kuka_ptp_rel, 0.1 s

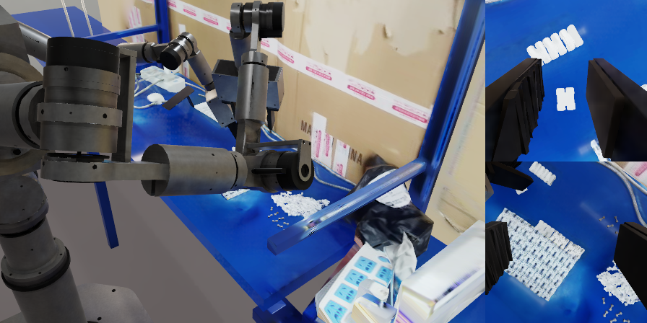R joints 158 -83 -95 -83 34 115 9, 476 -120 174, 34 25 -91, 59 -81 0, 72. L joints 24 105 -54 -57 -23 80 -36, 528 14 53, 38 -23 -90, -50 -87 1, 30. Camera -76 -838 647, 49 68 -55, 81 -58 0

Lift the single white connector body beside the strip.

L: PTP_REL {A1 0.45, A2 0.39, A3 0.29, A4 0.74, A5 0.93, A6 -0.69, A7 -1.39}
L: GRIP(25.8)
